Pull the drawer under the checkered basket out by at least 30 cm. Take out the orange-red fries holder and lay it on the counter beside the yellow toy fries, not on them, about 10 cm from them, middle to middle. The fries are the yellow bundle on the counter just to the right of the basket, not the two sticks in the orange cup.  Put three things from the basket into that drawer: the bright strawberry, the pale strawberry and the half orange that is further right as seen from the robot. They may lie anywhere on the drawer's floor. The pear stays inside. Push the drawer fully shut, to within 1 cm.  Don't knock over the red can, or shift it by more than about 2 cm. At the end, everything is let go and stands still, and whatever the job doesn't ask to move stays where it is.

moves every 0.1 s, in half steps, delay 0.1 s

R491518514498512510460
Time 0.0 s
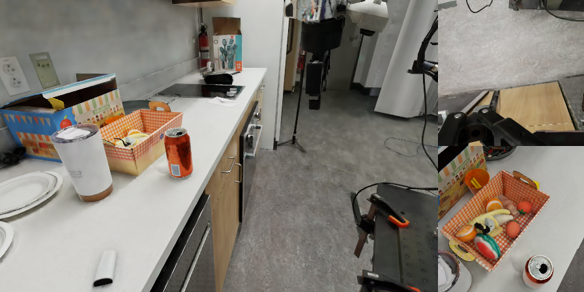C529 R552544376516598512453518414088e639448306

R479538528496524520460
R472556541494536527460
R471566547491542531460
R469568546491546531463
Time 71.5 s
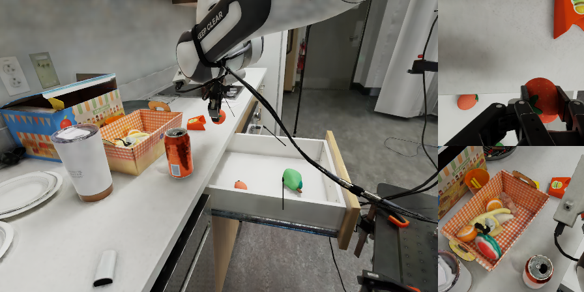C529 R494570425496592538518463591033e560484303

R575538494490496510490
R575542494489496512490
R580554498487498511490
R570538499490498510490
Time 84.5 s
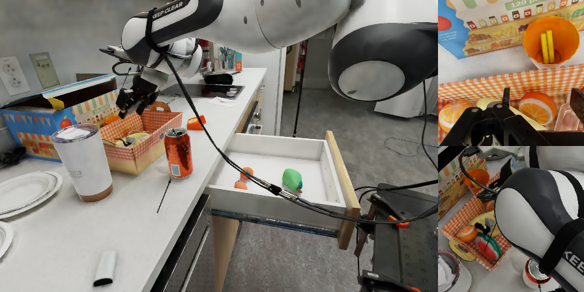C529 R423565422441580513543517588068e553506339

R484556497
R487550495
R488542497
R490536500
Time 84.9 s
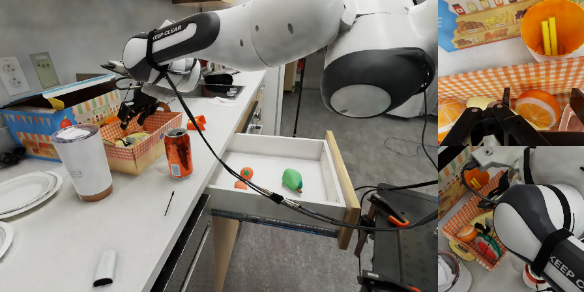C529 R422574421443581512543517588068e552512341

R492532500
R491526502
R491522502
R492520500
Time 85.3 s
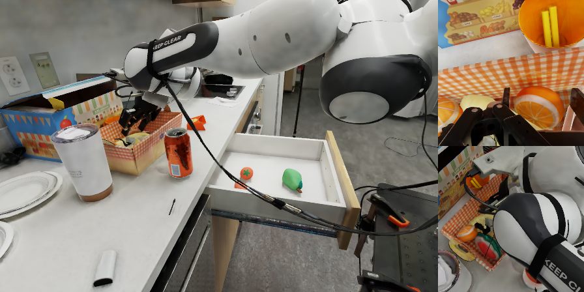C529 R422579421443581512544518588068e552514341

R492520500
R492522500
R492518500
R493516503
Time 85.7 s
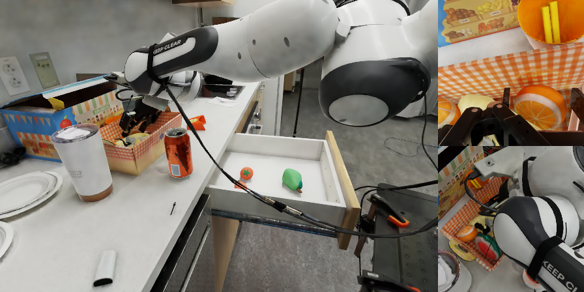C529 R422581421442581512545518588068e552515341

R493512503
R495512503
R495512503
R495510503
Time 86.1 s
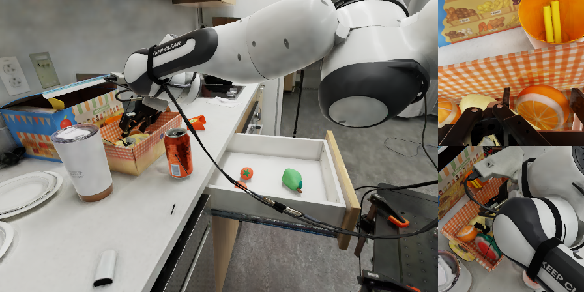C529 R421581421442581512544518588068e552515341

R497510503
R497510503
R500506502e497512497
hold
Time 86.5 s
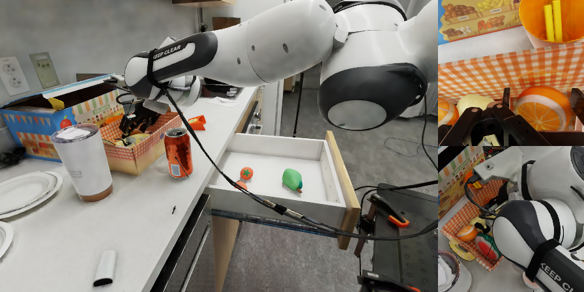C529 R421583421442580513543517589068e551517341

R498494500
R499490496
R500492492
R500494492
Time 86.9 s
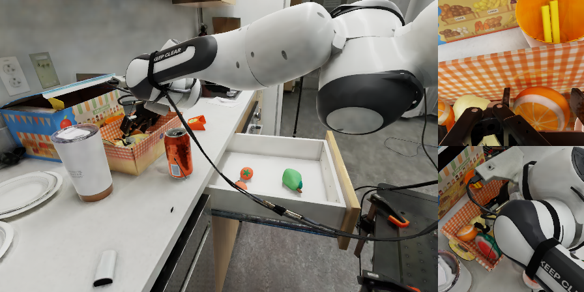C529 R421583422441580513543517589068e551518342

R503498495
R504502499
R506504501
R505504503
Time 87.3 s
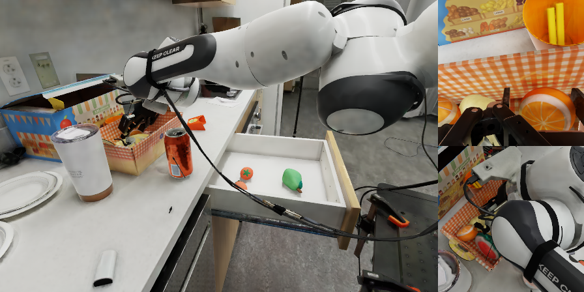C529 R420582421441580513542516589068e551518341

R504502501
hold
hold
hold
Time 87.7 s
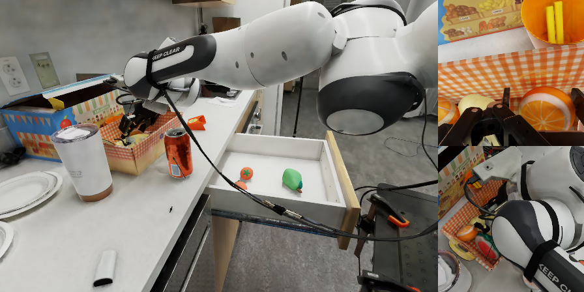C529 R421582421441580513542516589068e551518341

hold
hold
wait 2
R500498500500500500460
R500498500500500500460
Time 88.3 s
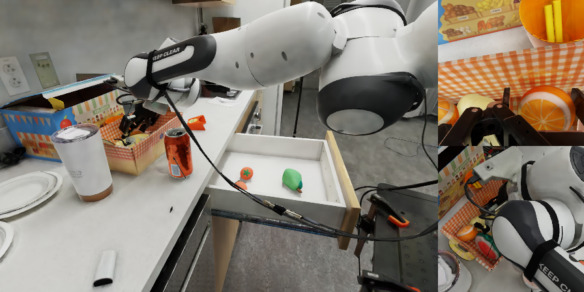C529 R421583421442580513543517589067e551518341

R500498500500500500460
R500498500500500500460
R500498500500500500460
R500498500500500500460
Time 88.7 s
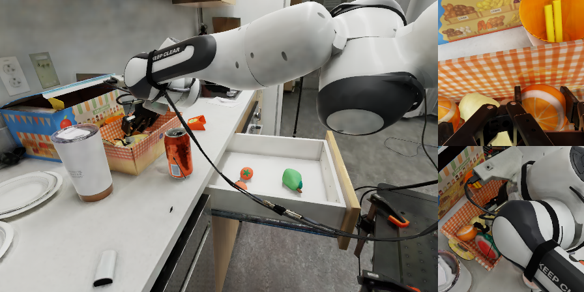C529 R421583421442580513543517589046e551518341

R500498500500500500460
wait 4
R502472500
R504446501
R516406500497500503490
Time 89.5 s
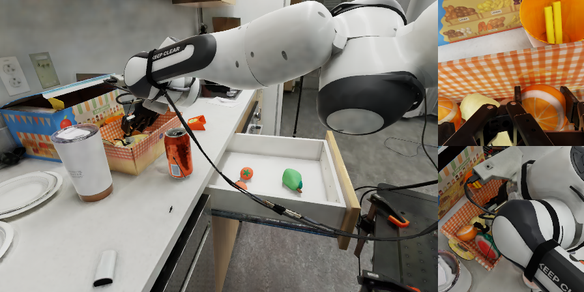C529 R421581421441580513543517589046e551516341

R530378496494500507490
R552364489489500512490
R572362481488498518490
R590396473489494512490
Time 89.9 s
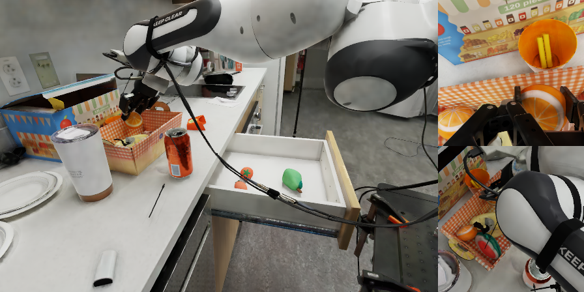C529 R423563423437577514544520587046e553506338

R604432468493492505490
R609460463495492497490
R584484465497492495490
R585496468500492492490
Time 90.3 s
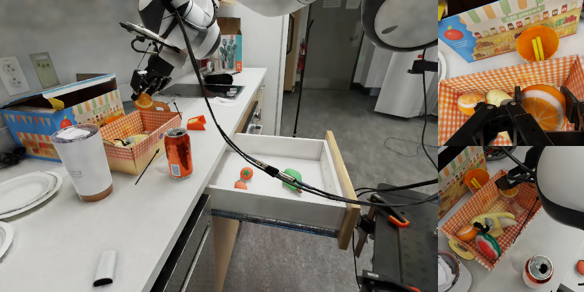C529 R435551422435575510543525587046e559488332

R592502473502492490490
R605504478505490487490
R585500484506492491490
R587496485506492491490e553434483
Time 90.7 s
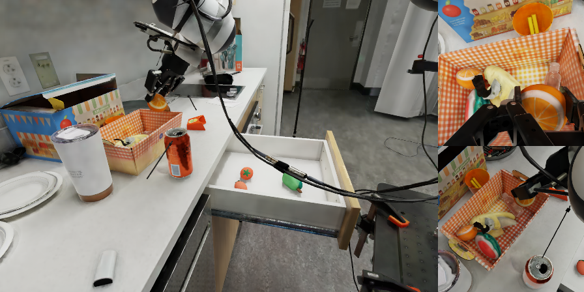C529 R446552419439578509542523587046e564479328

R591494486508492490490e559434484
R601494488509492488490
R578490489508492494490
R580492489508492494490
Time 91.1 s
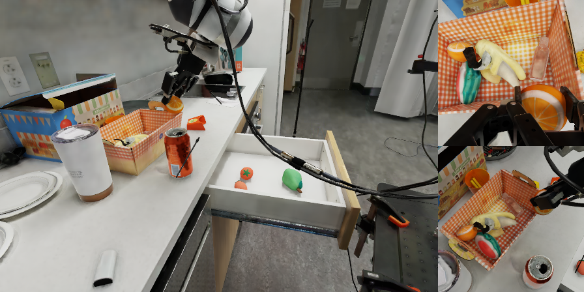C529 R459553417444582508542520588046e570472326

R586498493510492492490
R597504497512492490490
R574500498512494492490
R576504501512494492490
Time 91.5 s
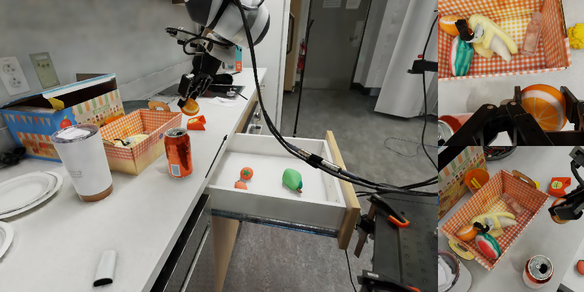C529 R471556416448585507541517590046e576466324

R577508503512494492490
R587514505512492490490
R568506507512494494490
R568508509512492494490
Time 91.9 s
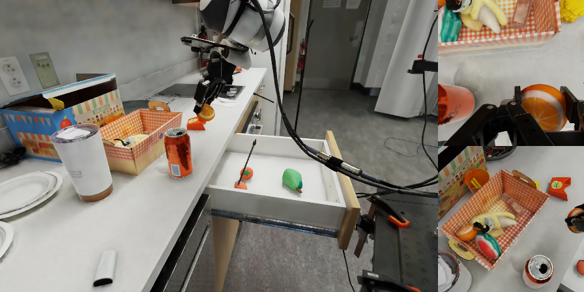C529 R482560414453588508541513590046e580462323

R567514511512492494490
R575522513512492492490
R558512515512494494490
R558516517512494494490
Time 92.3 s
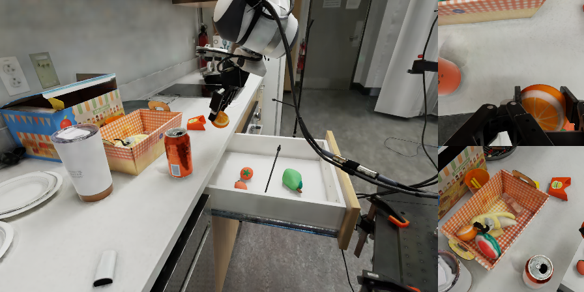C529 R493566414458590508539510591046e584460323

R557520519513492495490
R567528521514492493490
R552516522513494495490
R551520522512494494490
